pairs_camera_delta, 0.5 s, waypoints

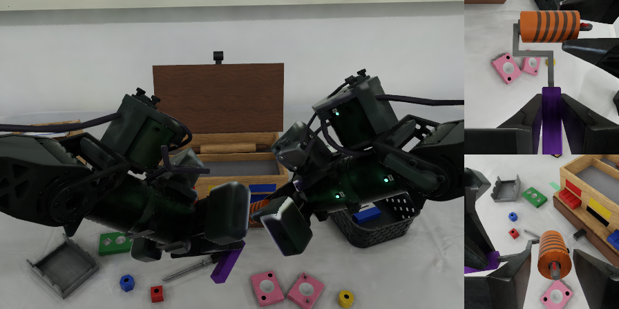R 46 75 521, -70 32 64, 50 -42 76, 39. L -3 116 480, 71 41 57, 70 -31 -65, 16. Camera 561, 0 -78 -62

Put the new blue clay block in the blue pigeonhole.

R: position x=+95 y=-27 z=+1 rotation rx=-5.6 ry=+14.3 rz=+1.7 grip=+8 | L: position x=-1 y=-2 z=+2 rotation rx=+0.6 ry=+0.6 rz=+0.7 grip=-15
